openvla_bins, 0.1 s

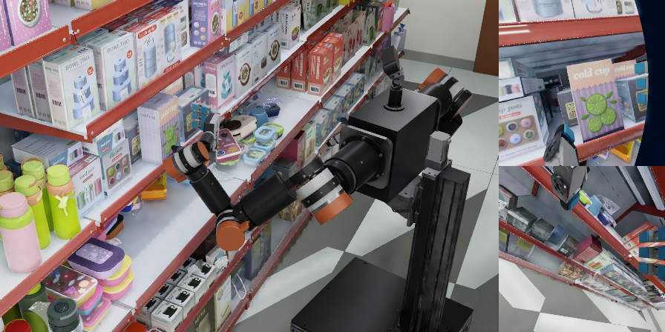R 401 -129 3144, -63 44 64, -49 42 -77, 141, tips -102 -34 150, -164 -200 127, -135 -219 125, -105 -237 123. L -238 -105 2329, -98 -12 17, 20 -76 62, 144, tips -104 35 147, -157 205 127, -127 222 126, -95 234 127. Base. Head 30 30. Camera 1256, 0 -85 -52

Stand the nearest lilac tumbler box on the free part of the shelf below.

128 128 128 128 128 128 254 128 128 128 128 128 128 128 128 128 128 128 128 124 127 130 128 126 126 254 128 128 128 128 128 128 128 128 128 128 128 128 128 128 128 128 128
